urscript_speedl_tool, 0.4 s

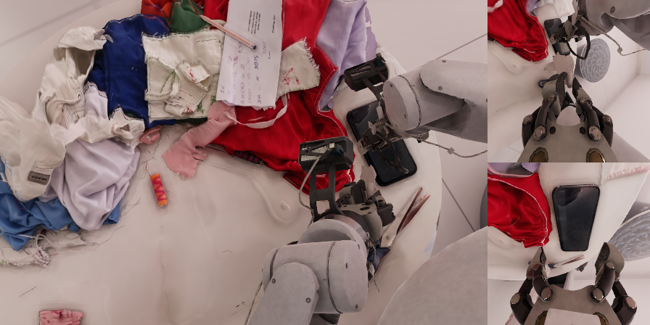R 256 1037 269, 0 100 0, 93 0 38, 99. L 185 855 132, 43 77 48, 86 -51 4, 8. Camera 1103, 0 98 21, 100 0 0

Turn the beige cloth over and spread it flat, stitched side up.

speedl(in_tool([0.000, 0.000, 0.000, 0.00, 0.00, 0.00]), a=5) # right
rq_move(45) # right
speedl(in_tool([0.011, 0.019, -0.020, 0.00, 0.00, -0.01]), a=5) # left
rq_move(246) # left
